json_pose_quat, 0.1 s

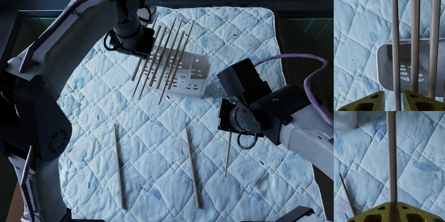R 260 -149 119, 38 1 -92, -18 -98 -8, 5. L 426 86 169, 26 -6 -96, -26 -97 -1, 16. Camera -1 0 698, 44 2 -90, 1 -100 -2
{"right": {"position": [0.260, -0.149, 0.119], "rotation": [0.023, -0.976, 0.097, -0.194], "gripper": 0.005}, "left": {"position": [0.426, 0.086, 0.169], "rotation": [0.014, 0.982, -0.128, 0.136], "gripper": 0.016}}

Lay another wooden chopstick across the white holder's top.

{"right": {"position": [0.281, -0.134, 0.189], "rotation": [0.002, -0.976, 0.119, -0.181], "gripper": 0.000}, "left": {"position": [0.358, 0.098, 0.202], "rotation": [0.045, 0.976, -0.094, 0.193], "gripper": 0.022}}
